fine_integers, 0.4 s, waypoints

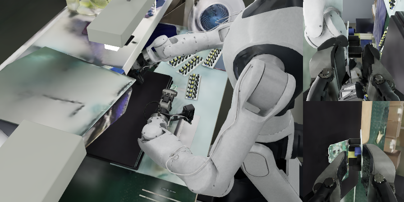R 587 -84 127, 77 41 -49, 52 4 85, 17. L 309 4 162, 0 -100 1, 0 -1 -100, 16. Camera 90 878 1044, 23 -66 -72, -94 -33 0
58692,-8407,12734,14417,19079,12684,1676,30860,419,16172,49,22138,-22256,1615

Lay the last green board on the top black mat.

61506,-5841,11734,15633,17200,9770,0,30836,452,16138,-37,22165,-22263,0
